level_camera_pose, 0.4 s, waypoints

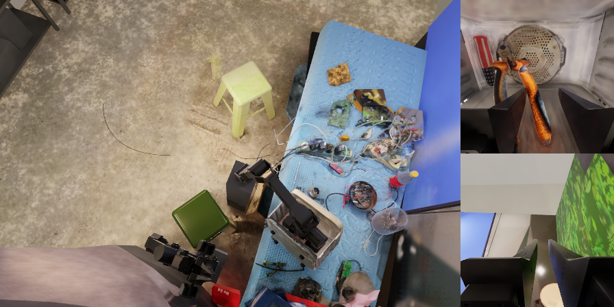R -63 1057 -83, 64 -72 -26, -37 1 -93, 15. L 318 1412 44, 19 94 -28, 67 -33 -66, 44. Camera 1578, 0 96 29, 100 0 0
R484764229564428474463501407015 L579853261519594472567467434044

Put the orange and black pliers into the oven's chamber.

L578849264519595473567468433054
